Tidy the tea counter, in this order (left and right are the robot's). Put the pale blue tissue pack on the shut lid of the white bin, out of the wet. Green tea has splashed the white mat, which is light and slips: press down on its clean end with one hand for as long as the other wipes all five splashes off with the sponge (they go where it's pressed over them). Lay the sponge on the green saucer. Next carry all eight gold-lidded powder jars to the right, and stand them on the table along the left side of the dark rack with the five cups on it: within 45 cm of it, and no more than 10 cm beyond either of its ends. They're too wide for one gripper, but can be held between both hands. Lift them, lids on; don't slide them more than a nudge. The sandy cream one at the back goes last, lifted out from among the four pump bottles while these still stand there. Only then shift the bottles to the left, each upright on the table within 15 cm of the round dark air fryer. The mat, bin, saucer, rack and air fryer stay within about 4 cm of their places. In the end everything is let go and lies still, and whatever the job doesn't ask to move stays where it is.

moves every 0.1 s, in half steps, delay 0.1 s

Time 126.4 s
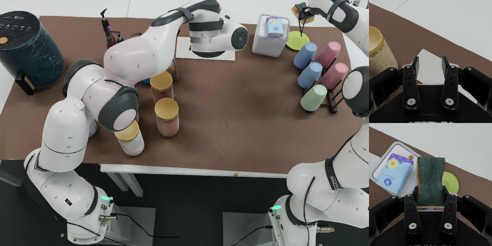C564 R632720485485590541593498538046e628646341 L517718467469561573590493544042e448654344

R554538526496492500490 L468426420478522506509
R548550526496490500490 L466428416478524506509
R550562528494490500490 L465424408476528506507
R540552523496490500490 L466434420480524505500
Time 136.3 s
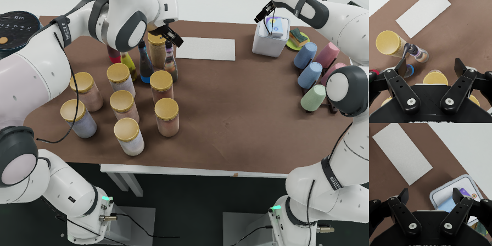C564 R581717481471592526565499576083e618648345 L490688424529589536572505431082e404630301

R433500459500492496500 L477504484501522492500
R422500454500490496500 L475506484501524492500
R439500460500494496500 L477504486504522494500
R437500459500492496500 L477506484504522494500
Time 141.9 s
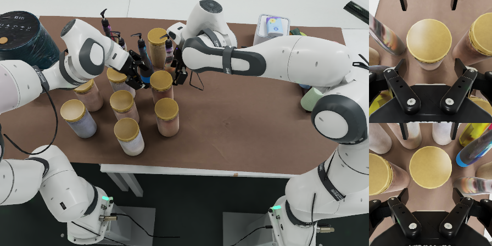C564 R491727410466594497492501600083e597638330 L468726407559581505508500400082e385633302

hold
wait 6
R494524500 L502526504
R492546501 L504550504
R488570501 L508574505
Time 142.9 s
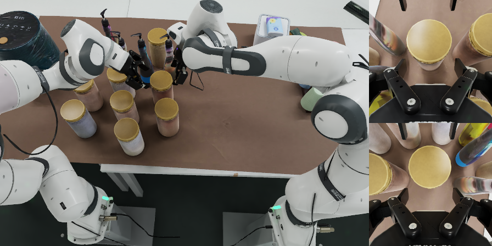C564 R491727410466594497492500600083e597639330 L469727407559580505508500400082e386632302

R484584501 L507586508
R486570503 L505570510
R478560506 L511558511
R472548506 L519544513
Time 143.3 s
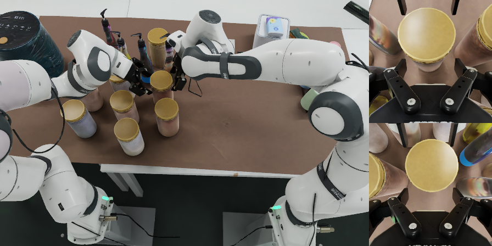C564 R490736409464593496493501600083e596640333 L470737406560580505508500400082e389632306

R475536508 L519532511
R468526506 L521522512
R469516510 L521512514
R467510512 L521506514
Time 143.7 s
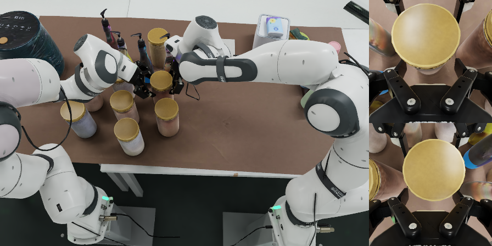C564 R487740408464593496491501600083e594642335 L473741406559580505509500400082e392631310

R467508512 L523504514
R467508511 L523504512
R473510510 L519504513
R479510512 L515504511
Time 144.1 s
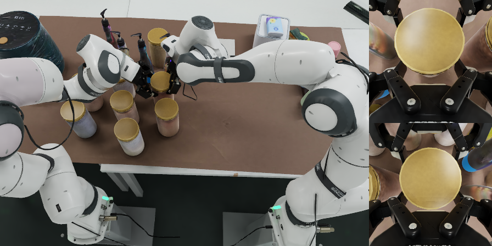C564 R484740408465593497491500600083e593643336 L475741407559580506509500400082e394631310

R481510511 L513504509
R481510511 L511504509
R481510511 L511504509
R481510511 L511504509
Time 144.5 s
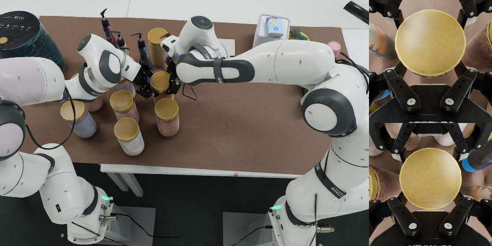C564 R484740408465594497491500600083e593643336 L476741407559580506509501400082e394631311

R485510509 L504504506
R490510507 L498504502
R492512503500500500489 L498504498498502500489
R494512500500500500489 L498504496498502500489
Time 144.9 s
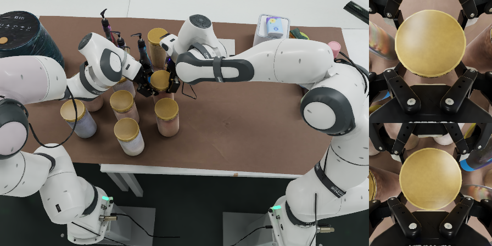C564 R484740409466594497492500600083e593644337 L476741409559581506509501400083e396631312

R494512500500500500489 L498504496498502500489
R494512500 L498504496
R494512500 L498504496
R494512500 L498504496
R494512500 L498504496
R494512500 L498504496
R494512500 L498504496
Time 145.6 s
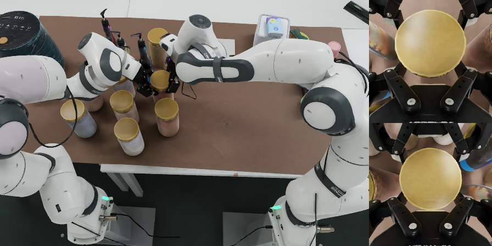C564 R484740409466594497492500600083e593644337 L476741409559581505508501400082e396631312

R496512500 L498504496
R496512500 L498504496
R496512500 L498504496
R496512500 L498504496
R496512500 L498504496
R496512500 L498504496
R496488500 L500486498
R496464500 L502466502
R508436497 L512436497
R518408495 L524408494
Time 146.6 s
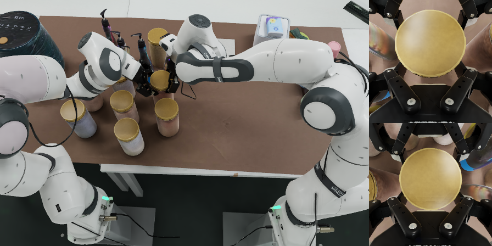C564 R484740409467594497493501600083e593643337 L476741408559581504508500400082e396631312

R543400489502492502490 L549400488502494500490
R567400479504490502490 L573400479502492498490
R580408470504490504490 L588408467504490496490
R588418467504490504490 L594418465506490498490
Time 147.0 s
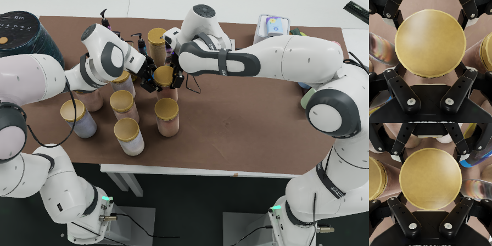C564 R490732409468595494491503600083e596641333 L481733408558582504510497401082e396631310

R590424469506488506490 L596424467506488498490
R590426471508488505490 L598428469508488499490
R568436477508490505490 L574438476508492499490
R571438483508488505490 L577440482508490499490
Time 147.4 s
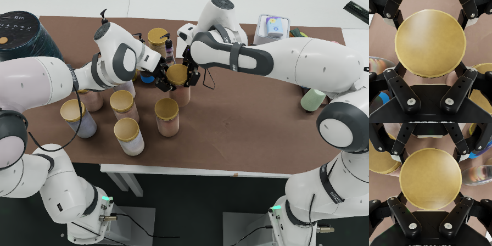C564 R503725406468594491485504599083e599635323 L494726404558581506516496401082e398630308

R575440488508486505490 L581440488508486499490
R588436493508482505490 L594438493508482499490
R574444496508486505490 L580446496508486499490
R578444502508484505490 L584444502508484499490
